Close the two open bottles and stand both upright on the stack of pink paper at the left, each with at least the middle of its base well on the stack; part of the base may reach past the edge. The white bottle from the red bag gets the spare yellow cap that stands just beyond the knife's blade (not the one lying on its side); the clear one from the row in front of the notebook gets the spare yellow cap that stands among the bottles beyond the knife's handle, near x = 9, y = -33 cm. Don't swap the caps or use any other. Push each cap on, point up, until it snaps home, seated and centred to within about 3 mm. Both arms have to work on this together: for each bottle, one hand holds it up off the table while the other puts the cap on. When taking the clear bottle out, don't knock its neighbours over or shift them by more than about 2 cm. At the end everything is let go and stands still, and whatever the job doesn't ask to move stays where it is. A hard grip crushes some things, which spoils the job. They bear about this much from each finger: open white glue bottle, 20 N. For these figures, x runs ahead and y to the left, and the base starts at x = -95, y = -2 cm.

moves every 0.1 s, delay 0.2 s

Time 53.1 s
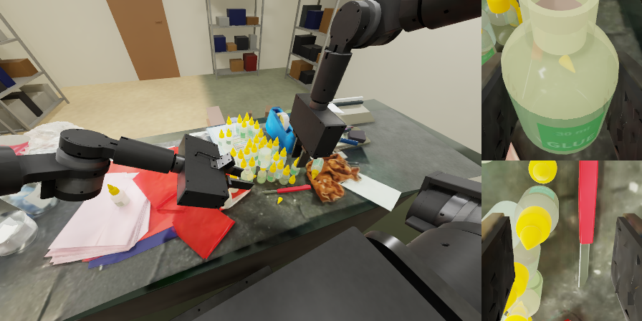C545 R541586339498600498508498400033e575482287 L503580316580555522526500403030e408508248 E475545

R505505504500508499500
R503503502500503500500
hold
Re495500497
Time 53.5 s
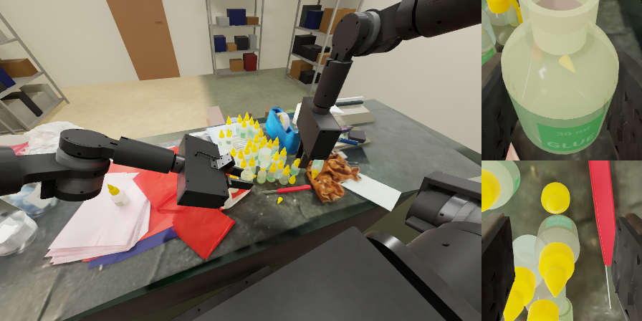C545 R544588341500600500496500400033e573482287 L503580316580555522526500403030e408508248 E475545

Re495500497
hold
hold
hold
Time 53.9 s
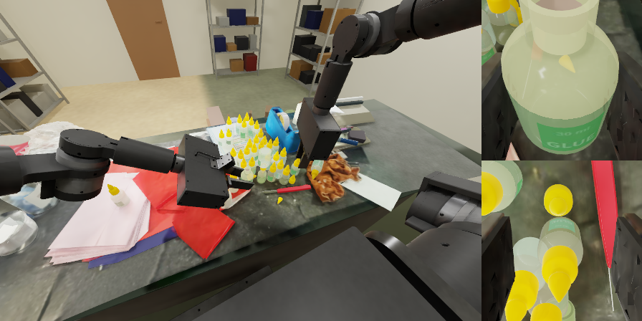C545 R544588341499600500496500400033e572482287 L503580316580555522526500403030e408508248 E475545

hold
R498508500500501499495
R497517502500501499495
R498521502500500499491
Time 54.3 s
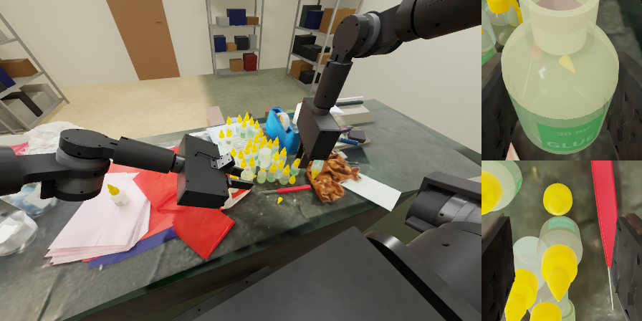C545 R544589341500600500496500400031e572483288 L503580316580555522526500403030e408508248 E475545

R498522502500500500492
R499519501
R500515500
R500507500
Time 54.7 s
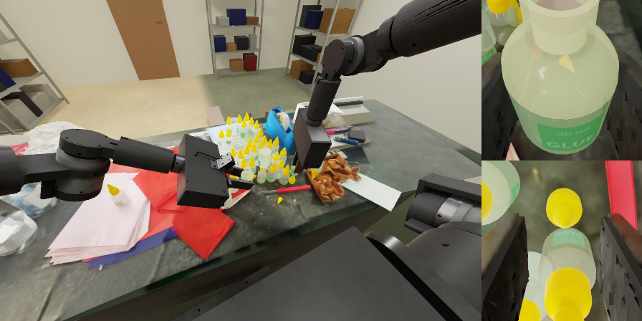C545 R543598342500600500495500400023e569484291 L503580316580555522526500403030e408508248 E475545

hold
hold
hold
R499506500
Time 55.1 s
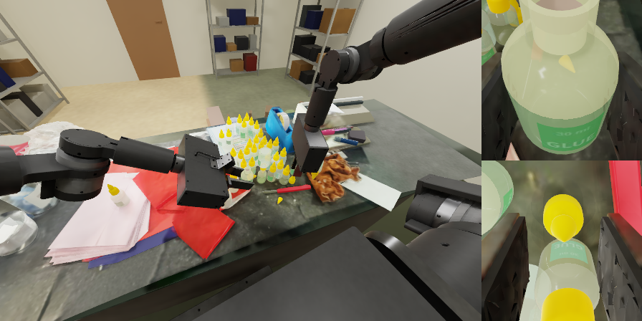C545 R543600342500600500495500400023e568484293 L503580316580555522526500403030e408508248 E475545

R499512500
R500513499
R500513500500499499500
R500511500
R500510500
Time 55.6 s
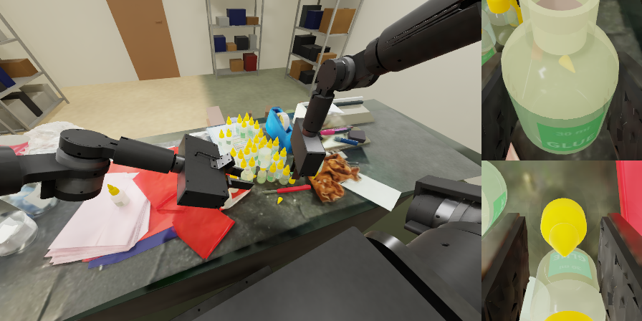C545 R543605342500600500496500400023e567485295 L503580316580555522526500403030e408508248 E475545

R500505500
hold
hold
hold
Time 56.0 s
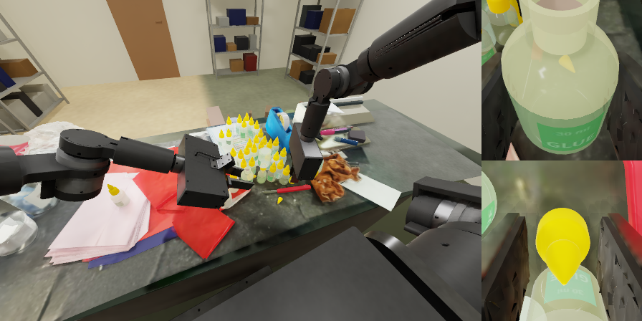C545 R543608342501600500496500400023e566486297 L503580316580555522526500403030e408508248 E475545

R500500500500500501495
R500500500500500500495
R500500500500500500490
R500500500500500500490
R500500500500500500493
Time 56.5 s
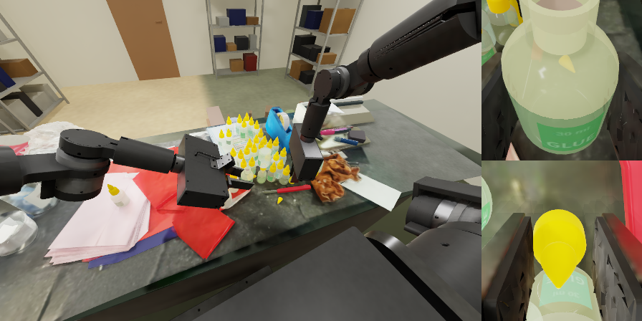C545 R543608341501600499496499400014e566486297 L503580316580555522526500403030e408508248 E475545

R500500500500500500495
hold
hold
hold
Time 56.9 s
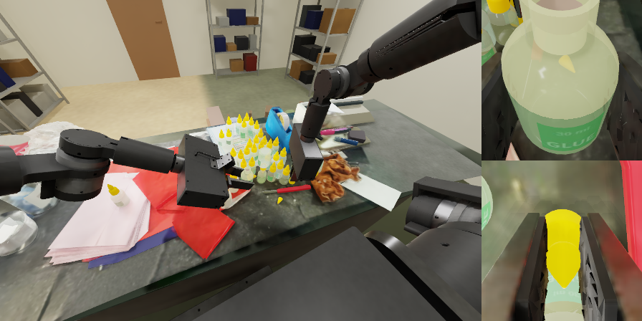C545 R543608341501600499496499400010e566486297 L503580316580555522526500403030e408508248 E475545

R500500500500500500505
hold
R500489500
R500478500
R500468500
R500462500
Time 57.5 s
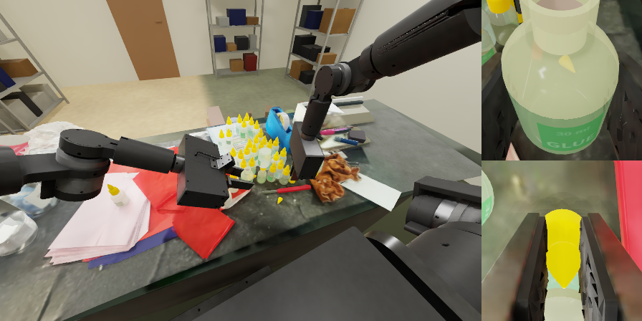C545 R542604341501600499496499400010e568485294 L503580316580555522526500403030e408508248 E475545

R499455500
R499450499
R496460495500496500500
R493471492500491500500
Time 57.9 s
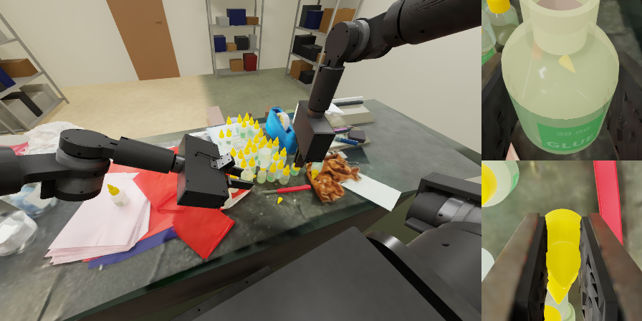C545 R542585341501600499496499400010e571483287 L503580316580555522526500403030e408508248 E475545

R493482492500486500500
R494490493500483500500
R494492494500483500500
R493493493500483500500
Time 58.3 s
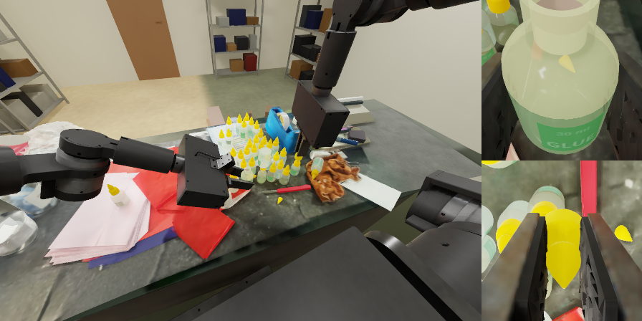C545 R539576338501600499516499401010e573481282 L503580316580555522526500403030e408508248 E475545

R492494492500483500500
R492494492500483501500
R492494491500483501500
R492494491500483500500
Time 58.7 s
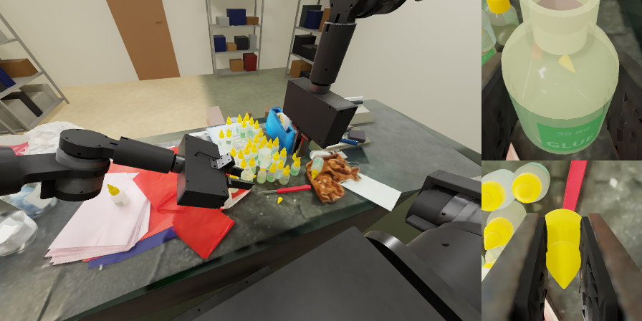C545 R536573334500600499542499409010e575481282 L503580316580555522526500403030e408508248 E475545

R491494491500483500500
R491494491500483500500
R492495491500483500500
R492495492500483500500
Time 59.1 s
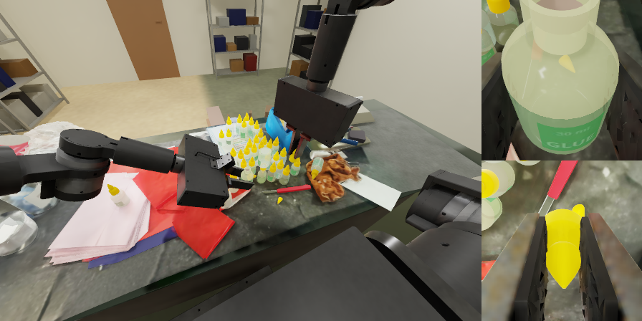C545 R532571330500600500564499423010e577480281 L503580316580555522526500403030e408508248 E475545

R491494492500483500500
R491494491500483500500
R491494491500482500500
R491495491500482500500
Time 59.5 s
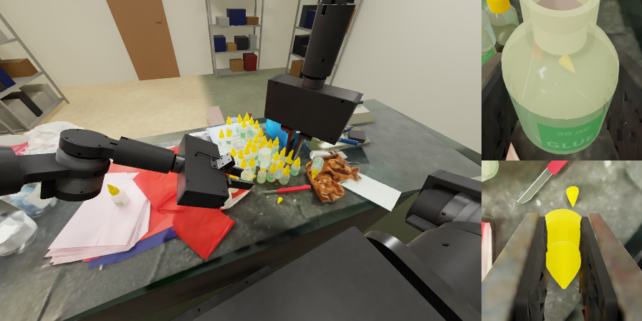C545 R529568326500600500582500443010e578480281 L503580316580555522526500403030e408508248 E475545

R492495491500483500500e498499497
R492494491500483500500e498500496
R491494491500483500500
R491495491500483500500
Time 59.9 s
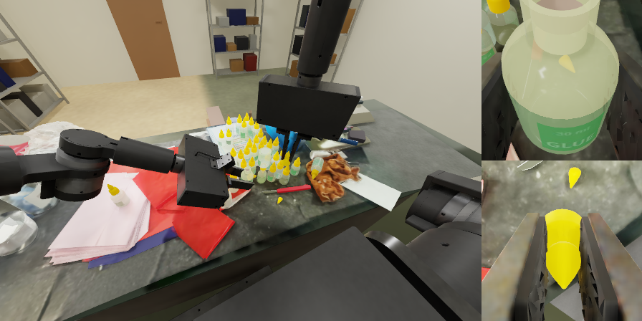C545 R525566322500600499595500468010e578480281 L503580316580555522526500403030e408508248 E475545

R491495491500483500500
R491495492500483500500
R491495492500483500500
R491496492500483500500
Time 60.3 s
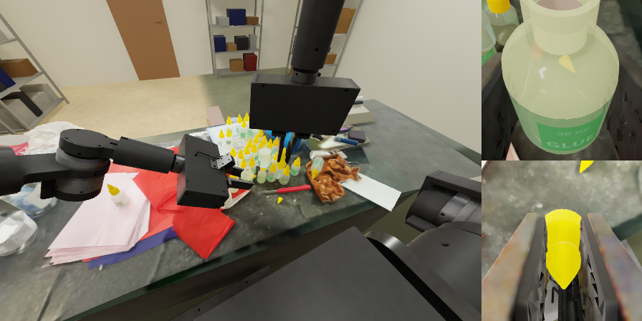C545 R521563319500600500600500494010e577480282 L503580316580555522526500403030e408508248 E475545

R483496488500486500500
R476496484500490500500
R470499483500495500500
R466502484
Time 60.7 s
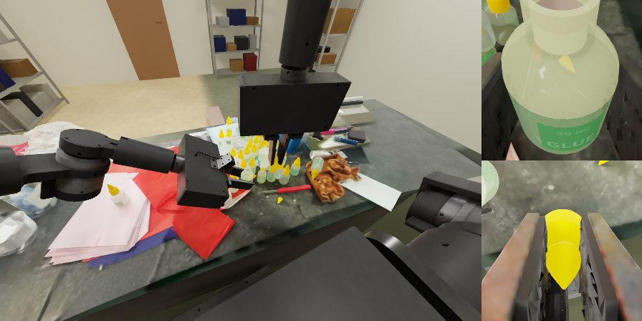C545 R514561313500600500599500515010e573480282 L503580316580555522526500403030e408508248 E475545

R476502498
R488501512
R495500510
R499500502
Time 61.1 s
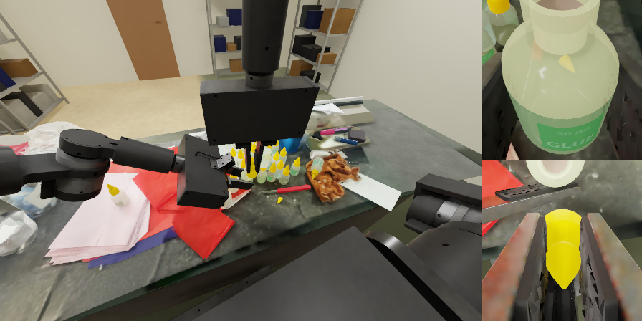C545 R503561312499600500599501517010e565482282 L503580316580555522526500403030e408508248 E475545

hold
hold
R499501504
R499502508
R499503508
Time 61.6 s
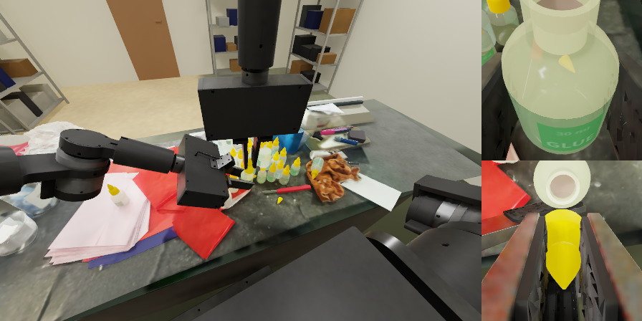C545 R503562313500600500599500517010e564483285 L503580316580555522526500403030e408508248 E475545

R499503508
R499505506
R499507502
R500507501
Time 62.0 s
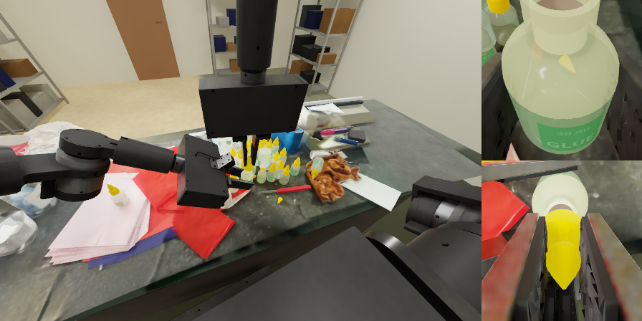C545 R502563316500600500599500517010e563483286 L503580316580555522526500403030e408508248 E475545

R500506500
R500506500
R500507500
R500507500
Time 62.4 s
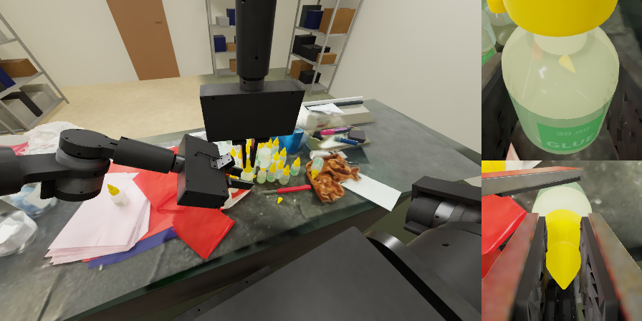C545 R502566316500600500599500517010e563483287 L503581316580555522526500403030e408508248 E475545

R500506500
R500506500
R500507500e503500506
R500504500e503500506
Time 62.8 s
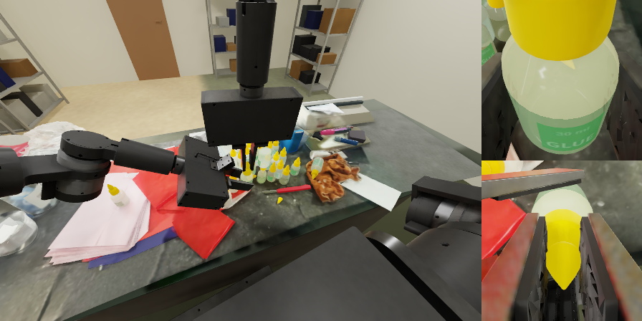C545 R502568316499600500599501517010e563483287 L503582316580556522526500404030e408508248 E475545

hold
hold
hold
R501496501
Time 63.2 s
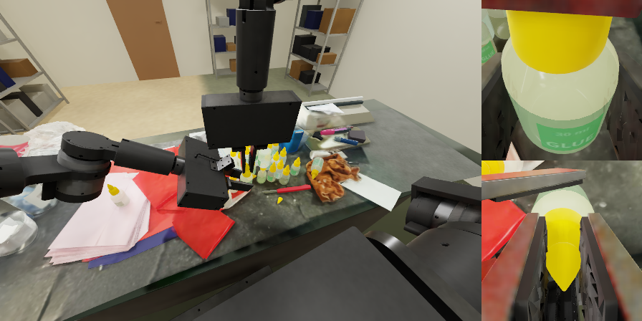C545 R502569316499600500599501517010e563484289 L503582316580556522526500404030e408508248 E475545

R501491501
R500494500
hold
hold
hold
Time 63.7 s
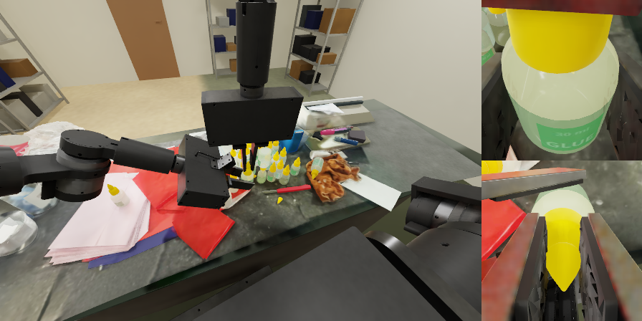C545 R502568316500600499599500517010e563484289 L503580316581555522526500403030e408508248 E475545

R500500500500500500514
R500500500500500500511
hold
hold
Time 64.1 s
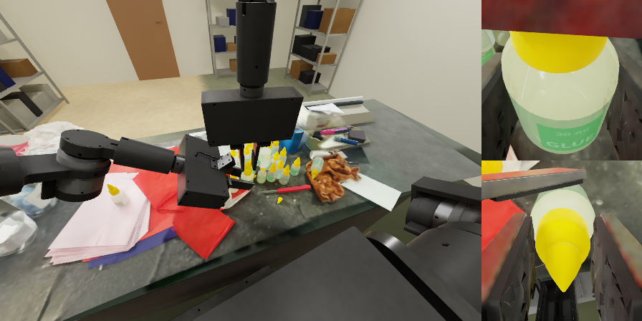C545 R502568316500600499599500517021e563484289 L503580316581555522526500403030e408508248 E475545

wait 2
R500495500
R500490500
R503481501
R506474501
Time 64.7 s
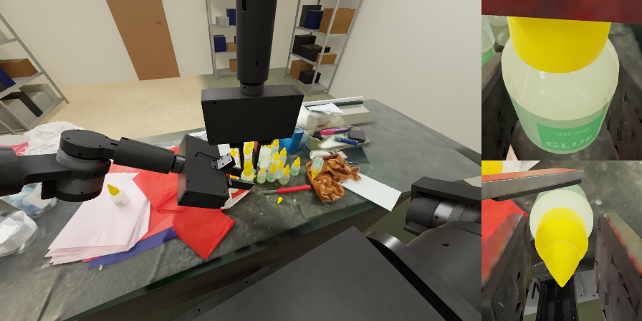C545 R502566317500600499599500516021e564483288 L503580316581555522526500403030e408508248 E475545

R522483502 L498500499
R537493504 L495500499
R533496504 L481498495
R523497503 L468498491e469496491
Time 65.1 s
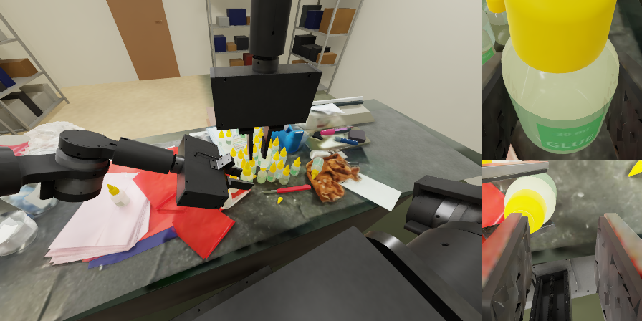C545 R511559318500600499599500517021e570482287 L502580316581555522526500403030e405508247 E475545

R511498502 L457498490e461496487
L449499490
L447501492500498500500
L447503493
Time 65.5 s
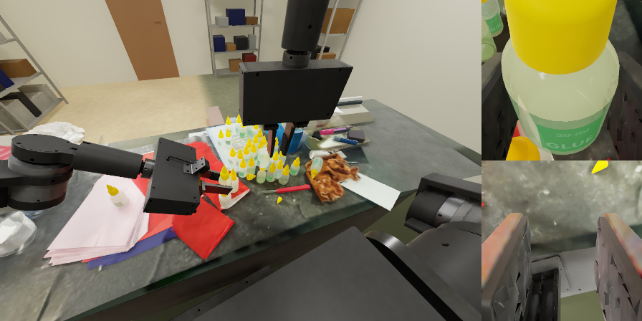C545 R517558318500600499599500517021e577480286 L484580311580555522526500403030e392506242 E475545

L447503493500498500500
L447503493500497500500
L448503492
L447503493500498500500
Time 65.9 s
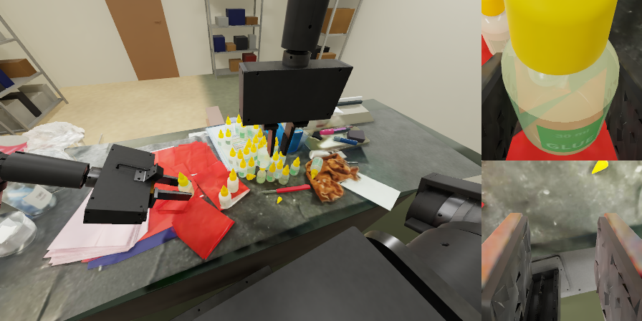C545 R517558318500600499599500517021e577480286 L461582308579556525529500404030e378506234 E475545

L447503493
L447503492500498499500
L448507492
L450511493500498500500
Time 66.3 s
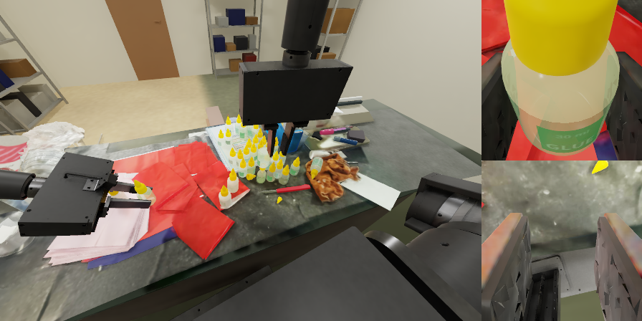C545 R517558318500600499599500517021e577480286 L438584304579555526531500405030e367508226 E475545

L459521493
L469530493
L478534495
L483535495
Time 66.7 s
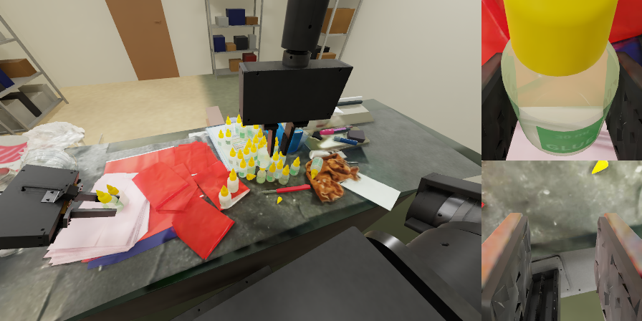C545 R517558318500600499599500517021e577480286 L420592300579555527533500406030e359514222 E475545

L489526496
L494517498
L497513499
L499511500
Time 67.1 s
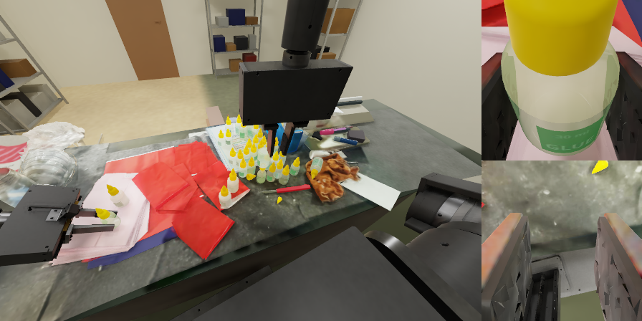C545 R517558318500600499599500517021e577480286 L415603298579555527533500405030e355520223 E475545

L500505500
hold
hold
hold
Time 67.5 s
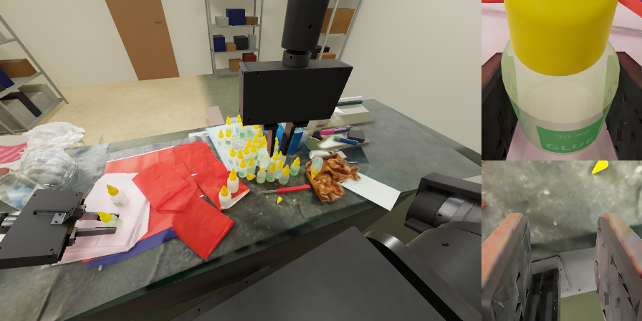C545 R517558318500600499599500517021e577480286 L415606298579555527533500405030e354522224 E475545

L500502500
L500503500
hold
hold
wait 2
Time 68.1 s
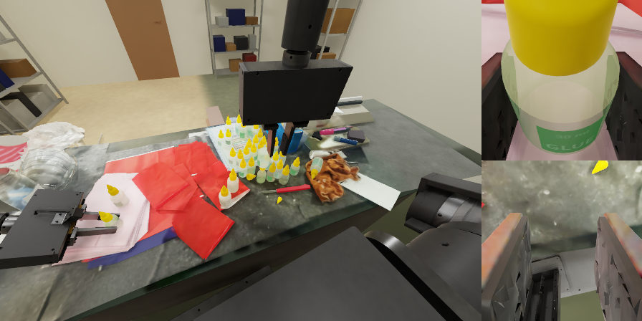C545 R517558318500600499599500517021e577480286 L415606299579555527533500406030e354523224 E475545

hold
L500500500500500500514
L500500500500500500511
hold
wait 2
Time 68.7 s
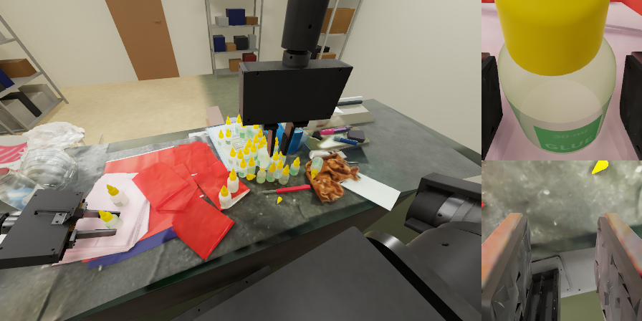C545 R517558318500600499599500517021e577480286 L415607299579555527533500406042e354523224 E475545

hold
L499498500500500500508
L499497500500500500508
L496492499
L494486498
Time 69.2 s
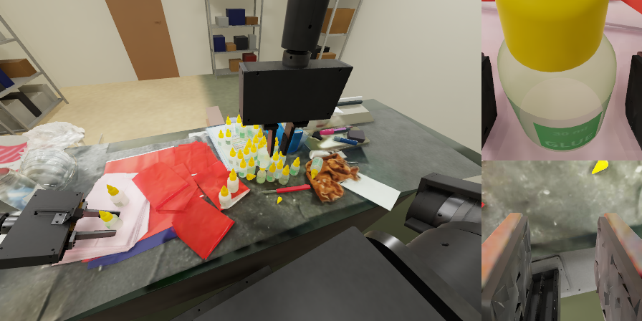C545 R517558318500600499599500517021e577480286 L415606299579555527533500405048e354522223 E475545

L489477497
L485469496
L482465495
L480464494
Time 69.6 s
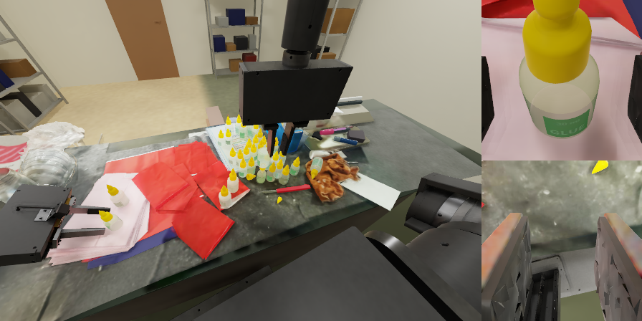C545 R517558318500600499599500517021e577480286 L410597297579555527533500406048e355518219 E475545

L484473496
L489481497
L495491498
L499497500
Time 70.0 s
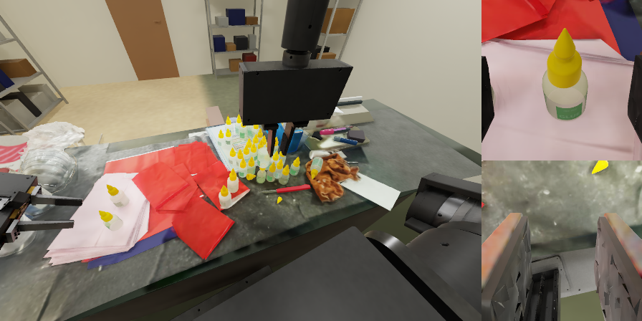C545 R517558318500600499599500517021e577480286 L403585295579555527533500406048e356513215 E475545

hold
hold
hold
hold
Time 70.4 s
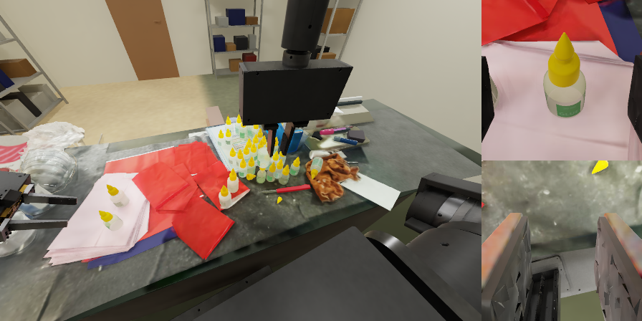C545 R517558318500600499599500517021e577480286 L403584295579555528533500406048e356513214 E475545

hold
hold
hold
hold
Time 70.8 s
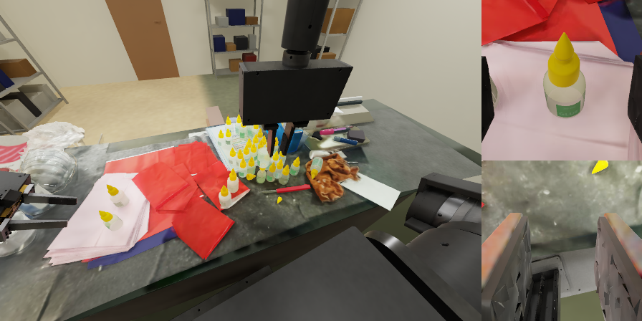C545 R517558318500600499599500517021e577480286 L403584295579555528533500406048e356513214 E475545

hold
hold
hold
hold
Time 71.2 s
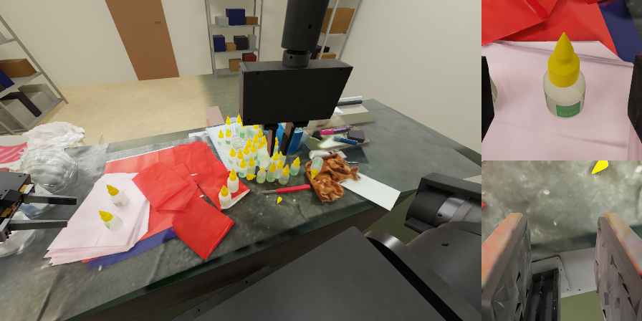C545 R517558318500600499599500517021e577480286 L403584295579555528533500406048e356513214 E475545

done
